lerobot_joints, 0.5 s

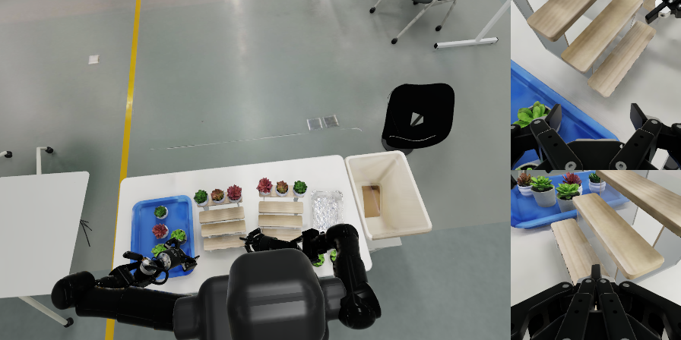R joints 49 -4 -31 73 -113 -26 -20, 265 70 93, 31 80 -51, 93 -36 2, 0. L joints -49 69 25 -110 -59 -4 -3, 226 284 128, 38 -43 -82, -75 -66 -1, 88. Camera 24 4 1356, 41 0 -91, -4 -100 -1
{"right_j1.pos": 49.1, "right_j2.pos": -3.9, "right_j3.pos": -30.7, "right_j4.pos": 73.0, "right_j5.pos": -113.0, "right_j6.pos": -26.5, "right_j7.pos": -19.7, "right_grip.pos": 0, "left_j1.pos": -49.0, "left_j2.pos": 69.4, "left_j3.pos": 24.8, "left_j4.pos": -109.6, "left_j5.pos": -59.3, "left_j6.pos": -4.2, "left_j7.pos": -2.9, "left_grip.pos": 99}

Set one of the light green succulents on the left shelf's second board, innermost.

{"right_j1.pos": 43.3, "right_j2.pos": -1.6, "right_j3.pos": -26.8, "right_j4.pos": 64.5, "right_j5.pos": -116.0, "right_j6.pos": -26.9, "right_j7.pos": -14.5, "right_grip.pos": 0, "left_j1.pos": -47.1, "left_j2.pos": 74.6, "left_j3.pos": 26.3, "left_j4.pos": -97.5, "left_j5.pos": -61.0, "left_j6.pos": -12.8, "left_j7.pos": 9.2, "left_grip.pos": 100}
